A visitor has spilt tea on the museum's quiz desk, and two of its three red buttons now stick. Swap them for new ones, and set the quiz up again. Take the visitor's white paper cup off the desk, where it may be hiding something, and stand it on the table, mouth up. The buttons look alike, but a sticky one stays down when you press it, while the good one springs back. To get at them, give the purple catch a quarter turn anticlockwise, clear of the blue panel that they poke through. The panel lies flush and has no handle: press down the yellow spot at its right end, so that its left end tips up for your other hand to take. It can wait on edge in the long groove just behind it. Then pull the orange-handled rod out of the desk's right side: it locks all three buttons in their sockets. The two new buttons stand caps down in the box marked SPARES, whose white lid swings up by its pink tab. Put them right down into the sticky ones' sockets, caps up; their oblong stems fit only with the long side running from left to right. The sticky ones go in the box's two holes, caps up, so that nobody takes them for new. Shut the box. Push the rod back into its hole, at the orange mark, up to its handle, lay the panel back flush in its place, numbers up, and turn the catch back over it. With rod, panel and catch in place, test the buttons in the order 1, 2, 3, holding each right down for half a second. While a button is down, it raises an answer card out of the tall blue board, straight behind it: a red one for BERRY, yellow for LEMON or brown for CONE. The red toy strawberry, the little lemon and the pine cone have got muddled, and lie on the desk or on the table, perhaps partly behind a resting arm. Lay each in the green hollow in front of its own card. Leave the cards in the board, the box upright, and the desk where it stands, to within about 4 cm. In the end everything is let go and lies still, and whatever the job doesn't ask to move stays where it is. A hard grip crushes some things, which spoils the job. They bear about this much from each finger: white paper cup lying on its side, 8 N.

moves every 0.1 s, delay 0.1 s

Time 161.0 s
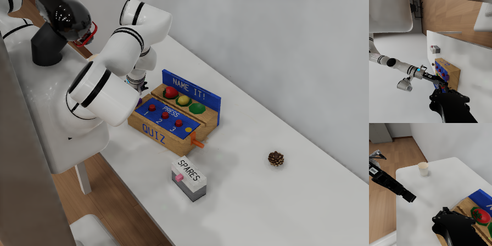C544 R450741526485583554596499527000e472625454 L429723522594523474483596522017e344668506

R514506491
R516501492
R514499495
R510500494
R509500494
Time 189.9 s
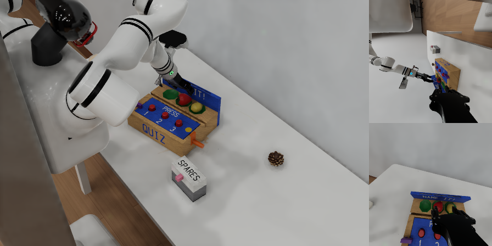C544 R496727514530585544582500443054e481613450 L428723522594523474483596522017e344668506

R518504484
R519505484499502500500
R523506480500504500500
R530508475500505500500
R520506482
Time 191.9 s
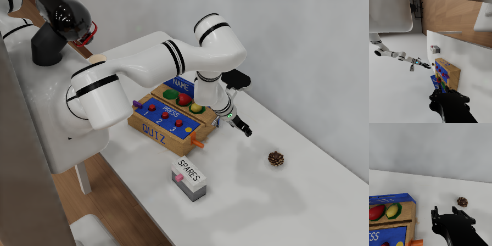C544 R542738477538585538570500429054e512619424 L428723522594523474483596522017e344668506

R521505482
R520505482500503501500
R522506481500503501500
R525506479500504500500
R519505483
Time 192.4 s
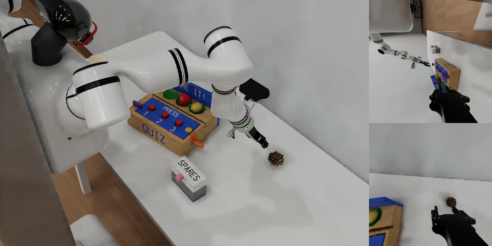C544 R553741468539585536566501425054e516622416 L428723522594523474483596522017e344668506

R512504489
R510503491500501500500
R509503492
R509503493500502500500
R507502494
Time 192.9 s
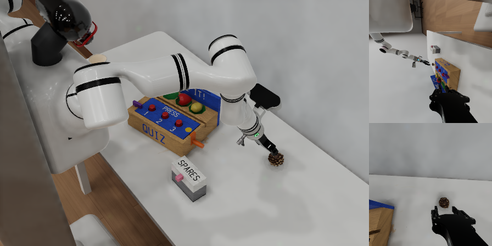C544 R560742463540585535565500424054e518624412 L428723522594523474483596522017e344668506

R505502494
R504503494
R506502495
R506502495500501500500
R504501497
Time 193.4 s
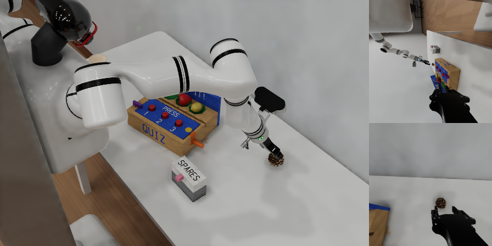C544 R563743460541585534564500423054e518625411 L428723522594523474483596522017e344668506

R501501499
hold
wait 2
R502511504500500500508
R505520507500500500508
R504526508499500501505
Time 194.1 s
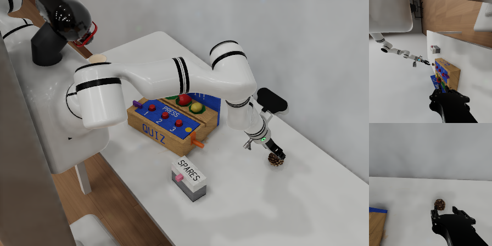C544 R565745461542584534563500422058e518627411 L428723522594523474483596522017e344668506

R503524508
R500515508
R500513506
R503513504
R503512505
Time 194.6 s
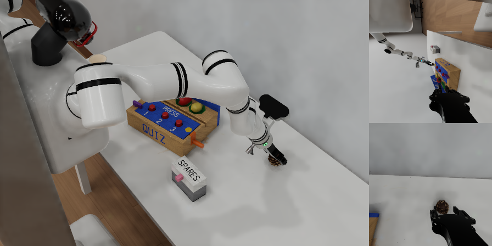C544 R568753464542585533563499422061e515636417 L428723522594523474483596522017e344668506

R499509504
R499508503
R501508502
R501508503
R500508503
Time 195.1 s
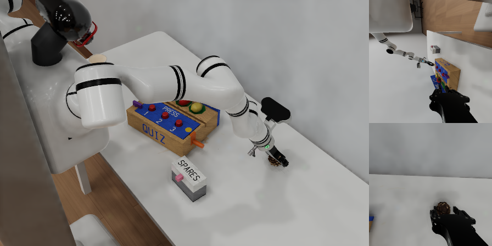C544 R570757465542585533563499422061e513641420 L428723522594523474483596522017e344668506

R500508503
R500506502
R498503502
R498502500
hold
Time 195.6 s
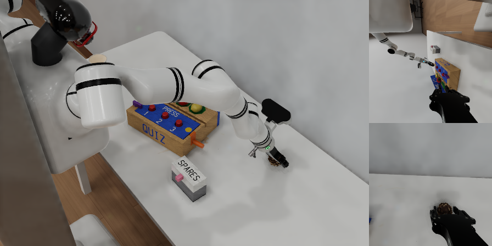C544 R570759466541585533563500423061e511644422 L428723522594523474483596522017e344668506

hold
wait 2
R499501500501500500460
R499500500500500500460
R502500497499500500460
R500499501500500500460
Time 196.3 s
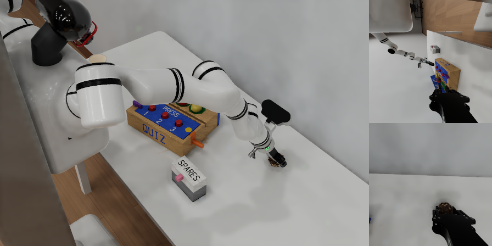C544 R570760465541585533563500422046e511645421 L428723522594523474483596522017e344668506

R498499504501500500460
R500499501500499500460
R500485497500496500490
R497470496500494500490
R493461499501494498490
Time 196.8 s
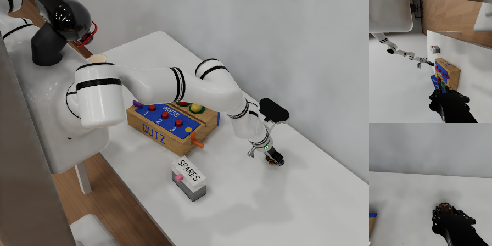C544 R567757466538586535567501425046e513641419 L428723522594523474483596522017e344668506

R487458506501493495490
R477470511502495495490
R477479513502497494490
R473486514501497495490
R482492508500498497490
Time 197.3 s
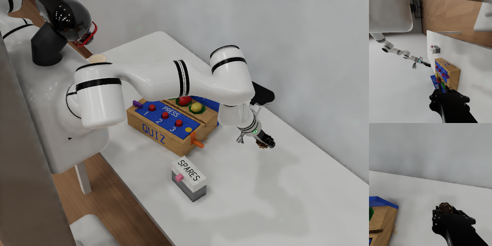C544 R557743471541582541573497432046e518629411 L428723522594523474483596522017e344668506

R482490512501497497490
R478488515502497496490
R469487521502496496490
R480492513501498497490
R478492515500497498490
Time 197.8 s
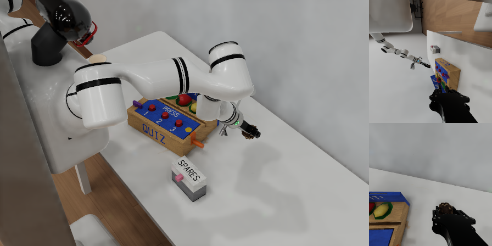C544 R546738477544578544576494435046e517628413 L428723522594523474483596522017e344668506

R475490517500496497490
R466489523501494497490e494503514
R478493515501497498490e497505507
R479495513500497499490
R475493516499496498490
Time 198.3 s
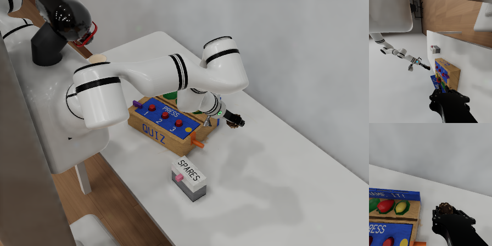C544 R535734484545576547579491439046e515628419 L428723522594523474483596522017e344668506

R466490523500494498490
R478494515500496499490
R479495515500496500490
R475494519499495500490
R467493525499493500490
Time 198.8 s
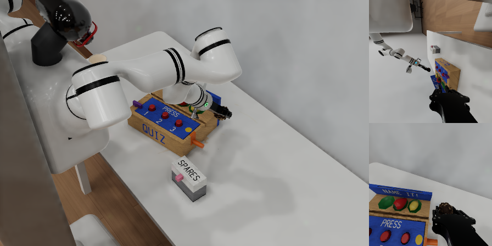C544 R524731492543576549583489445046e511627426 L428723522594523474483596522017e344668506

R478495516499495500490
R479496516499495500490
R475496520499494501490
R467495526499493502490
R479497516499495501490
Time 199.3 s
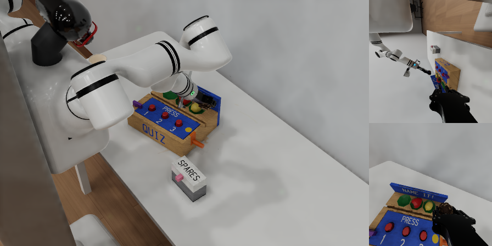C544 R512729501537577551588488453046e506625434 L428723522594523474483596522017e344668506

R479497517499495502490
R475498520498494503490
R468496527499492503490
R479498517500495502490
R479499517499494503490
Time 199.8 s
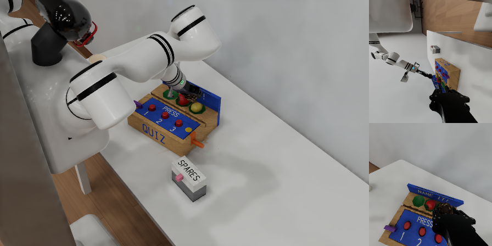C544 R500728511529580553592491463046e500623440 L428723522594523474483596522017e344668506

R475500520498493504490
R469498526498492505490
R479499517499495503490
R479499518500495504490
R475502521498492505490
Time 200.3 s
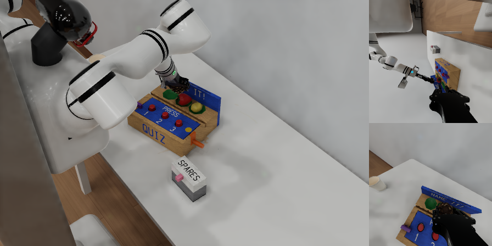C544 R490728519519583553596495473046e494621444 L428723522594523474483596522017e344668506

R471502525498491505490
R480509521500492504490
R488517516500491503490
R495514507499495502490
R498514503500498502490
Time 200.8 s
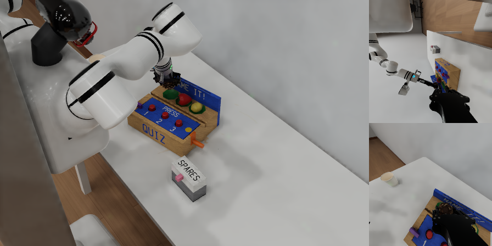C544 R481732529507585553599499489046e490626447 L428723522594523474483596522017e344668506

R499515503500495501490
R501516502500495501490
R500510502
R500509501500499501490
R499508502500497501490
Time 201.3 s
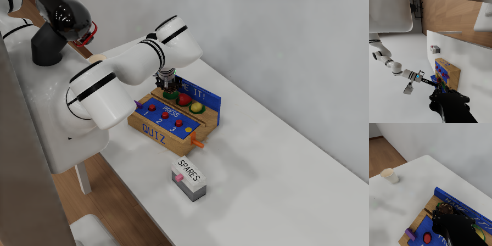C544 R482737530503585553600499496046e491633446 L428723522594523474483596522017e344668506

R500509501
R501509500499499501490
R500509500499498500490
R500509500499498501490
R499507500
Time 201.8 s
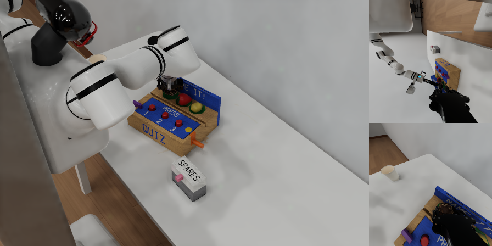C544 R483741532500585553600499501046e491639445 L428723522594523474483596522017e344668506

R499504499
R498501499
hold
hold
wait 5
R500500500500500500515
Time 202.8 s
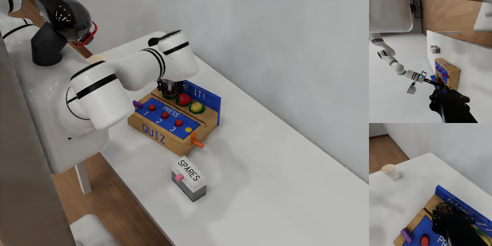C544 R482742531499585553600500502046e491641445 L428723522594523474483596522017e344668506

R500500500500500500515
R500500500500500500514
hold
hold
hold
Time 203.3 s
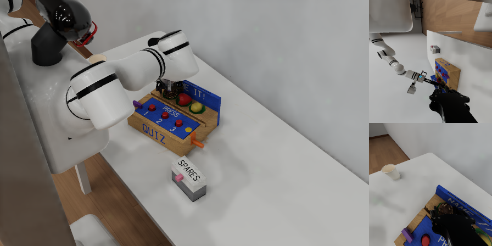C544 R482742531499585552600500502059e491639444 L428723522594523474483596522017e344668506

hold
R499488497
R496475494
R493464493
R493462492
R496462482
R499463473
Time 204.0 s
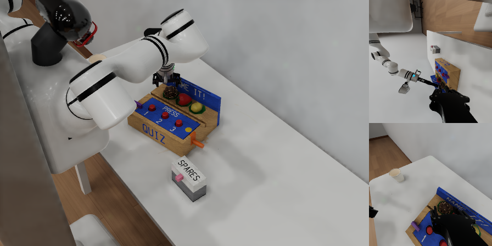C544 R479730526499585552600501500060e495626444 L428723522594523474483596522017e344668506

R501468473e507456487
R501473477e506466486
R500484488
R500494496
hold
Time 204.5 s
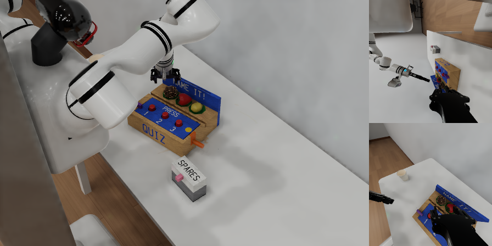C544 R480718516499585553600500501060e498610438 L428723522594523474483596522017e344668506

R498501499
hold
hold
hold
hold
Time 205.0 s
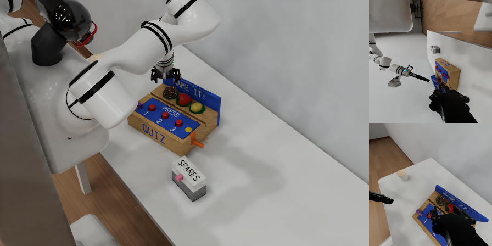C544 R480718516499585553600500501060e498610438 L428723522594523474483596522017e344668506

hold
hold
hold
hold
hold
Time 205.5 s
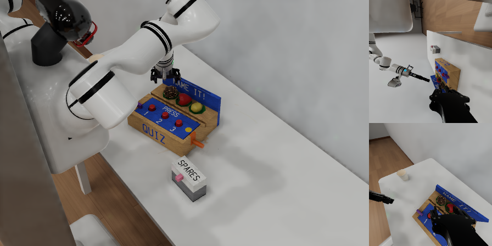C544 R480718516499585553600500502060e498610438 L428723522594523474483596522017e344668506

hold
hold
hold
hold
hold
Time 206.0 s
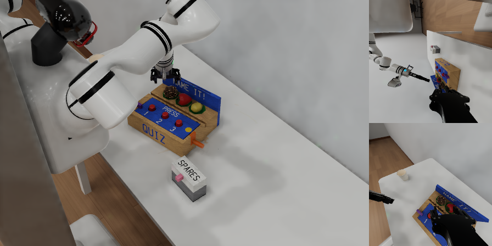C544 R480718516499585553600500502060e498610438 L428723522594523474483596522017e344668506

done
